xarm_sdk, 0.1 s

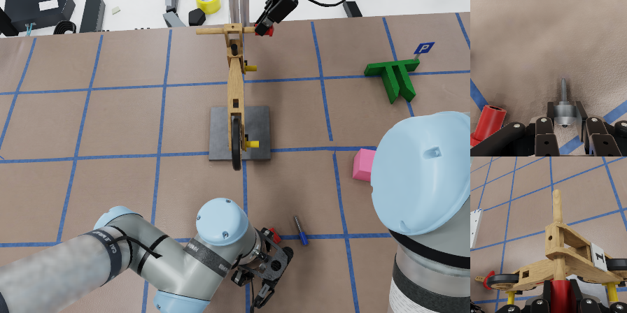R 683 -52 322, -32 62 -72, 91 -1 -42, 21. L 246 -36 17, -15 -22 -96, -82 58 0, 24. Camera 179 -17 801, 41 4 -91, -2 -100 -6
right.set_servo_cartesian([683.0, -52.2, 322.4, -149.9, -34.0, 71.1])
right.set_gripper_position(209)
left.set_servo_cartesian([246.5, -36.1, 17.3, -179.8, -15.7, -125.4])
left.set_gripper_position(230)

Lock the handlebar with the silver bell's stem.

right.set_gripper_position(2)
left.set_servo_cartesian([245.5, -35.1, 33.8, -180.0, -15.7, -125.4])
left.set_gripper_position(0)
